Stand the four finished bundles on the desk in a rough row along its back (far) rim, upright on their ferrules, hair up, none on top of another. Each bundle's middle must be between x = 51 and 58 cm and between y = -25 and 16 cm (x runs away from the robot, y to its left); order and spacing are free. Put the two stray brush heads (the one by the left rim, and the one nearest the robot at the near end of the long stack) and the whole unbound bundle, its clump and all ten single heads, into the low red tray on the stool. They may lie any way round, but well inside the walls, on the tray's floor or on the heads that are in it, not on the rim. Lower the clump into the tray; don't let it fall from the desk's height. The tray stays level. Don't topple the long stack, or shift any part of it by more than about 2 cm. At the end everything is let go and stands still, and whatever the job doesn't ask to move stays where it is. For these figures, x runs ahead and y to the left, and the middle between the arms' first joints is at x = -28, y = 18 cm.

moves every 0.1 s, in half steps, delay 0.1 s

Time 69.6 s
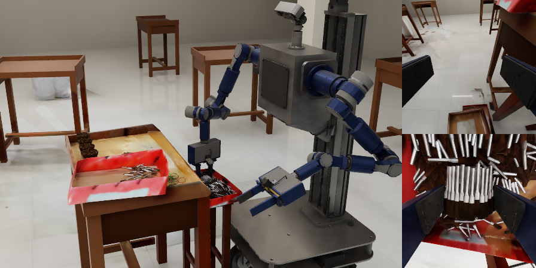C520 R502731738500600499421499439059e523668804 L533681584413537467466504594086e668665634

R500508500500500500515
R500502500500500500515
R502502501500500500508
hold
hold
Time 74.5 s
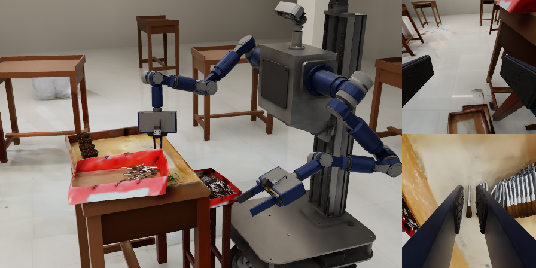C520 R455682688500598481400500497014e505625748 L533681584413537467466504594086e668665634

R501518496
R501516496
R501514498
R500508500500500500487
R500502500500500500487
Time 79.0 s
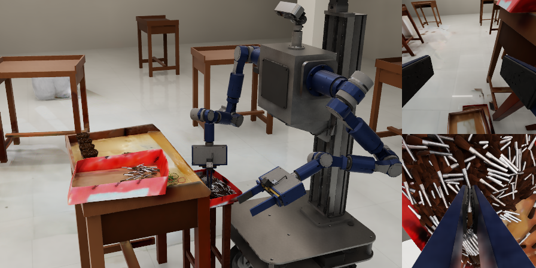C520 R507729716500598481400500498004e538674790 L533681584413537467466504594086e668665634

R500504500500500500519
R501502503500500500506
hold
hold
hold
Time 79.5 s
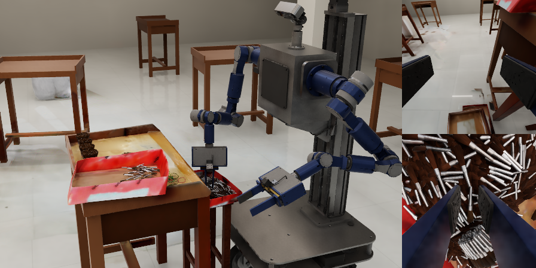C520 R507730716501598481400500498021e538674791 L533681584413537467466504594086e668665634

R500484500
R500470500
R493454519
R486440533
R478438556
R473440573
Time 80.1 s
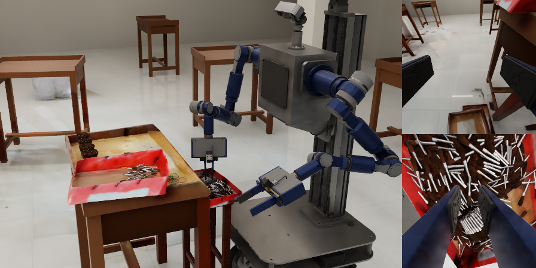C520 R506719722501598481400501497021e535673792 L533681584413537467466504594086e668665634

R471444579
R471442579
R469442580
R469442578
R473446573
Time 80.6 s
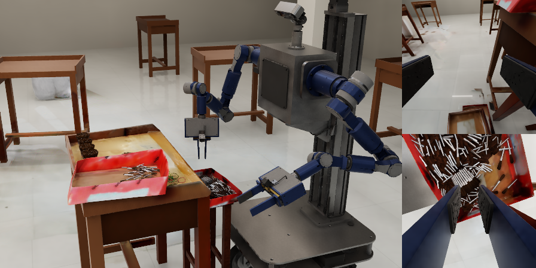C520 R498703743501598481400501497021e527671804 L533681584413537467466504594086e668665634

R475450568
R480464548
R488476532
R495488515
R499498504
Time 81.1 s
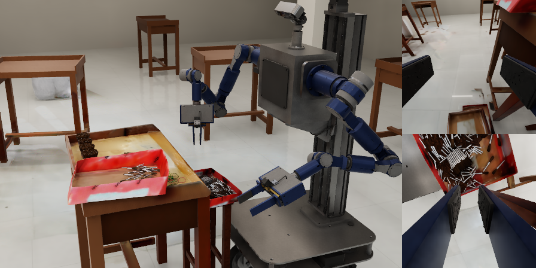C520 R493694756501598482400500498021e521668811 L533681584413537467466504594086e667666633

hold
hold
L491492507501502496494
L480486514501504492494
L463472525502508484485
L449462535504510478487
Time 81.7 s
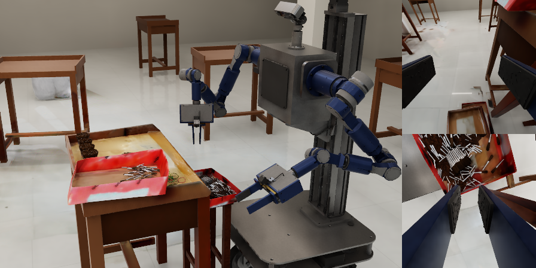C520 R493693757501598482400500498021e521667811 L530679587415542469468504595077e661668628

L441454538504510476481
L440452538504510476484
L443450533500514477482e309478363
L443450535502512477486e310466420
L458462523500508483489
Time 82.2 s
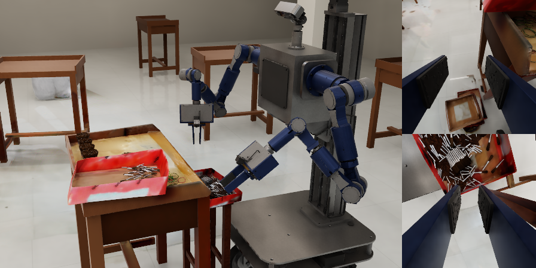C520 R493693757501598482400500498021e521667811 L516669597425563480479506598045e621673597

L470468519502506490493
L486486510
L495494502
hold
hold
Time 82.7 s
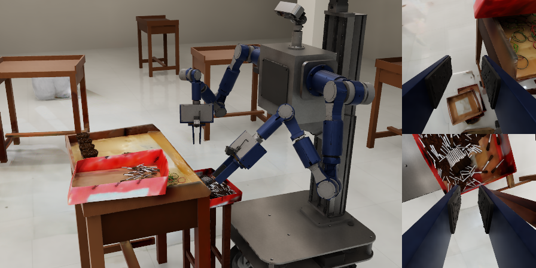C520 R493693757501598482400500498021e521667811 L510664601429568483483508598037e601669593

L497502497e499502504
L484506492497498497500e486500510
L468510488494496494500e465498519
L454512485495494490500e449494530
L445516487495496485500e434488540
L440518491496498482500e425482547
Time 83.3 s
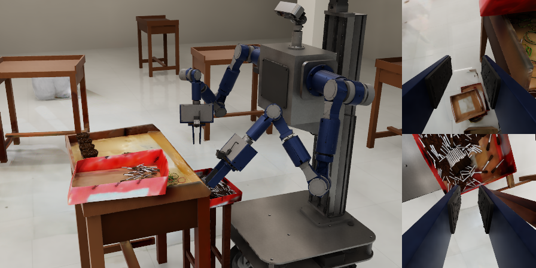C520 R493693757501598482400500498021e521667811 L503667597435572477481513597037e593667599

L438518501502498477500e418472551
L439516516507502475500e414464556
L443514533509508476500e417456559
L450512550511512474500e422452561
L457508565514516473500e429446561
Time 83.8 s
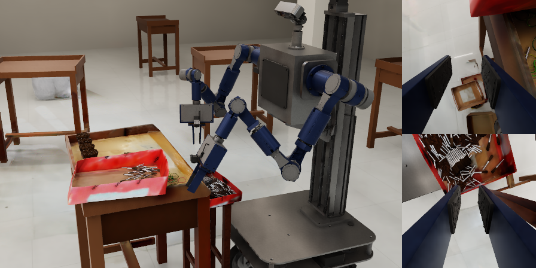C520 R493693757501598482400500498021e521667811 L487673601453586482487514598037e572659613

L464502574515518476500e437444556
L475500576514518479500e450448550
L485498571512518483500e463456544
L491496559511516487500e473466533
L494496534506510494500e485478518
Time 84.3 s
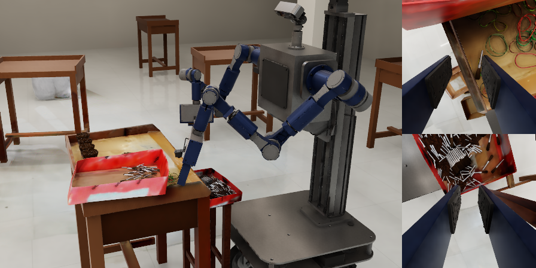C520 R493693757501598482400500498021e521667811 L481675619470595499505502600037e558647626

L498496512e495492507
hold
hold
hold
hold
L500500500499504496493
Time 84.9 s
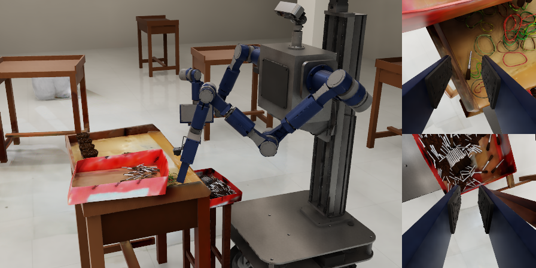C520 R493693757501598482400500498021e521667811 L480674622472596502508500600037e556644628

L501502503499508491493
L503502503498514489486
L503502503497520486487
L501508503500512489493
L501512504501504496500
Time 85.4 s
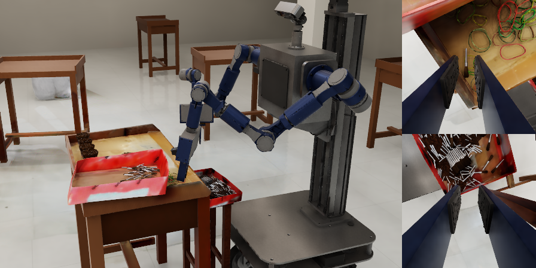C520 R493693757501598482400500498021e521667811 L481675624481598503519500598018e553640627

L499520504
L497526501
L497528501
L497528501
L496526501
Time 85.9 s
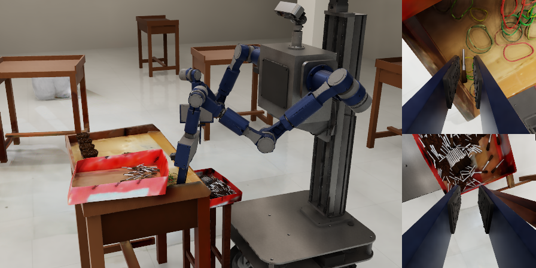C520 R493693757501598482400500498021e521667811 L480681625482598504521499598016e554641627

L496524501
L497518501
L497516501
L498510499500500500484
L500502500498500499484
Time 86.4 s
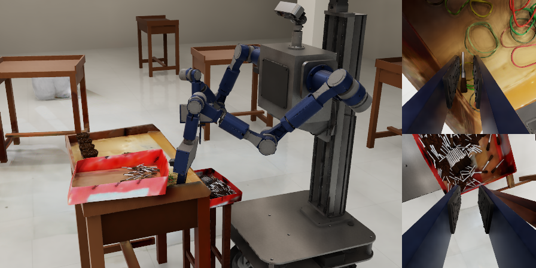C520 R493693757501598482400500498021e521667811 L479686625482598504520500598010e555643627

L502498501
L500496500
hold
L504486506502502501496
L507472509
L511462534501512503496
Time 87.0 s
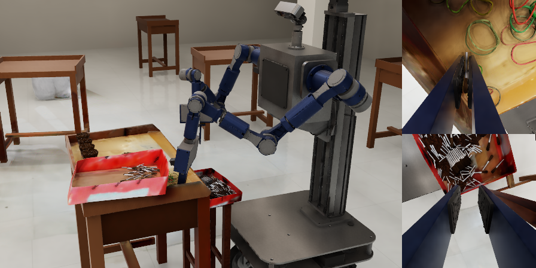C520 R493693757501598482400500498021e521667811 L480684625483598504521500598005e555642627

L514456560502520505496
L518452574504522506496
L520448580504524506496
L521448582504524506496
L521448584504524508496
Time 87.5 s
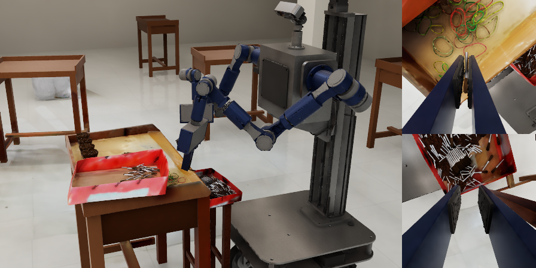C520 R493693757501598482400500498021e521667811 L484671642479597510539499592005e554641634

L521448584504524508496
L521446584504526506496
L519450577504524506496
L516454572504520506496
L513468552502514505496
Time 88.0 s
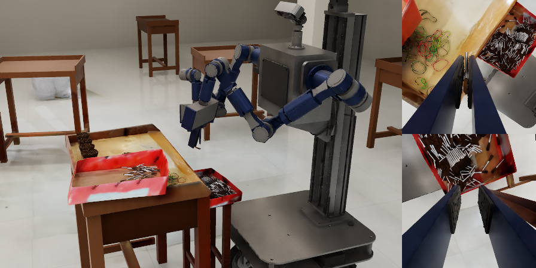C520 R493693757501598482400500498021e521667811 L490658664477595519559499581005e553637644

L507478532501510504496
L503490516
L501498504
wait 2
L499512504e504506501
L495542513501498498496e514522503
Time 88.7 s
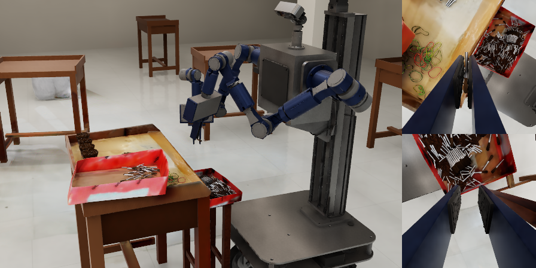C520 R493693757501598482400500498021e521667811 L491654670475595521564500577005e554637648

L492584527e527544508
L496620541499498497496e543562511
L508646554e558572517
L520658567498502499496e571576521
L537658579497506501496e579572522
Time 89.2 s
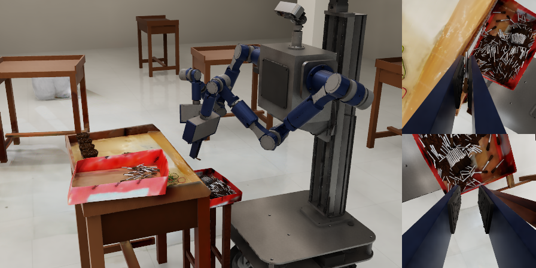C520 R493693757501598482400500498021e521667811 L490682682476595520564499577005e564649651

L551648587501508503496e583564524
L559632590504510501496e582554526
L563606585504510501496e572540524
L554574568504508501496e557528519
L536544543502506501496e536516511
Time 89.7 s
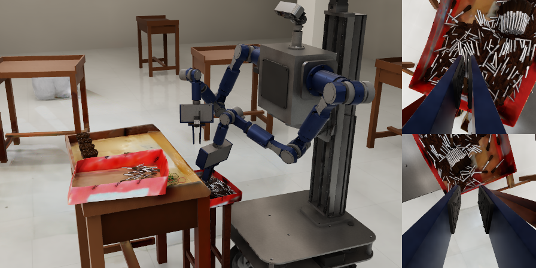C520 R493693757501598482400500498021e521667811 L504715704476594524570500572005e583664657

L514516514e514506503
L504504501
hold
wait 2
L500508500
L500516500
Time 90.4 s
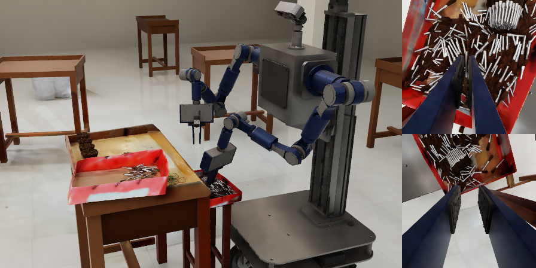C520 R493693757501598482400500498021e521667811 L507720708476594525571500570005e587665658

L500520500
L500520500
L500520500e514500514
L500522500e515500516
L502522501
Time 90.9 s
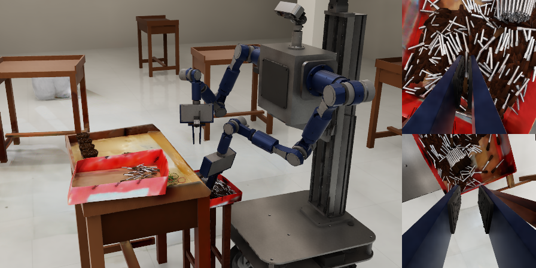C520 R493693757501598482400500498021e521667811 L507725707475594524571501571005e589666658

L500518500
L500510500500500500518
L500504500500500500518
L500502500500500500506
hold
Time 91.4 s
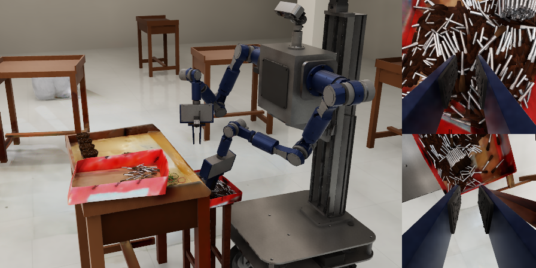C520 R493693757501598482400500498021e521667811 L507728708475594524571500571022e590666659

hold
hold
L500482500
L501464498
L508440479
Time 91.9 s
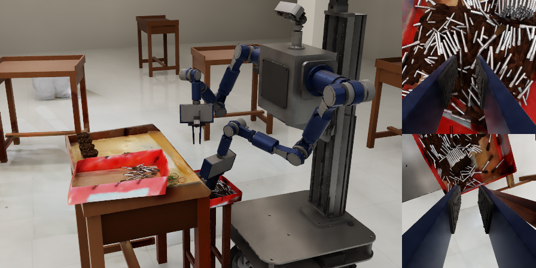C520 R493693757501598482400500498021e521667811 L507726707476594524571500571022e590666659

L514422462e511500510
L520422452e512502509
L524428445
L518448456
L508464471
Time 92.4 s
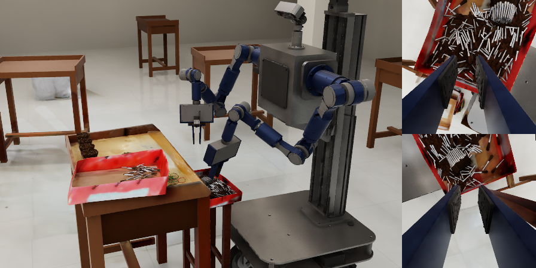C520 R493693757501598482400500498021e521667811 L511706696475594525570500571022e591666660

L505484487
L501498498
hold
hold
hold
